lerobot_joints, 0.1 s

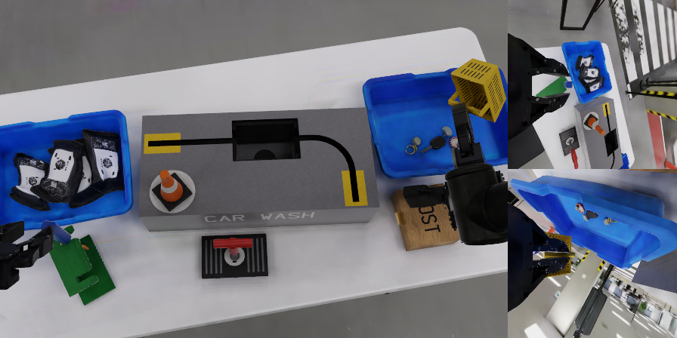R joints 83 -143 -21 -95 -54 50 -63, 569 -425 147, 94 -23 -24, 32 44 84, 12. L joints -63 99 -69 -121 93 43 5, 424 397 242, 54 -18 -82, -32 -95 0, 43. Camera 139 71 1118, 36 -6 -93, -16 -99 0
{"right_j1.pos": 83.1, "right_j2.pos": -143.3, "right_j3.pos": -20.6, "right_j4.pos": -95.3, "right_j5.pos": -53.9, "right_j6.pos": 49.6, "right_j7.pos": -62.6, "right_grip.pos": 12, "left_j1.pos": -63.0, "left_j2.pos": 98.7, "left_j3.pos": -68.9, "left_j4.pos": -120.6, "left_j5.pos": 93.0, "left_j6.pos": 43.0, "left_j7.pos": 5.0, "left_grip.pos": 41}

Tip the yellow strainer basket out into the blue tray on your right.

{"right_j1.pos": 79.7, "right_j2.pos": -140.4, "right_j3.pos": -23.7, "right_j4.pos": -100.0, "right_j5.pos": -56.2, "right_j6.pos": 45.7, "right_j7.pos": -61.9, "right_grip.pos": 0, "left_j1.pos": -63.0, "left_j2.pos": 98.7, "left_j3.pos": -68.9, "left_j4.pos": -120.6, "left_j5.pos": 93.0, "left_j6.pos": 43.0, "left_j7.pos": 5.0, "left_grip.pos": 42}
